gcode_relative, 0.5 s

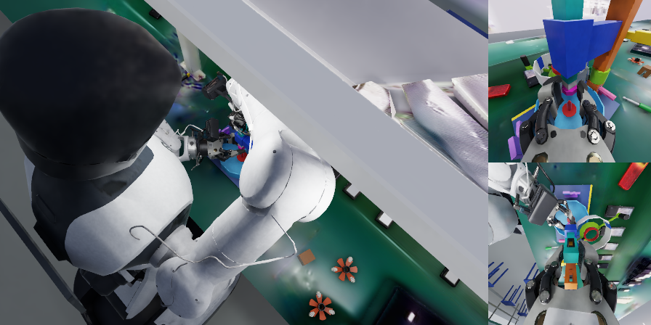R 356 0 277, -1 17 -98, 100 0 -1, 26. L 353 -2 120, 76 -65 -3, -65 -76 1, 27. Camera 54 -318 1131, 24 25 -94, 71 -70 0

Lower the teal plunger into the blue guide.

T1 G91 G1 X0.0 Y-0.1 Z-0.4 A0.0 B0.0 C0.0 S0.0
T2 G91 G1 X-1.1 Y0.4 Z0.3 A0.3 B-0.2 C-0.1 S37.4
